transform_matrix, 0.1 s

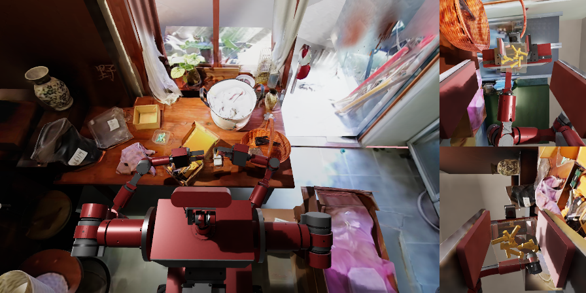R 465 -51 246, 24 97 -1, 0 -1 -100, 36. L 438 46 246, 20 -98 -2, -9 -4 100, 58. Camera -160 -45 1350, 51 0 -86, 1 -100 1
right matrix: 0.971 -0.004 0.237 0.465 -0.237 -0.008 0.971 -0.051 -0.002 -1.000 -0.008 0.246; gripper: 0.036
left matrix: 0.976 -0.090 0.196 0.438 0.193 -0.042 -0.980 0.046 0.097 0.995 -0.023 0.246; gripper: 0.058

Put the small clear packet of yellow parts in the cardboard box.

right matrix: 0.971 -0.003 0.238 0.467 -0.238 -0.007 0.971 -0.048 -0.002 -1.000 -0.008 0.246; gripper: 0.025
left matrix: 0.977 -0.086 0.196 0.438 0.193 -0.040 -0.980 0.043 0.092 0.996 -0.023 0.246
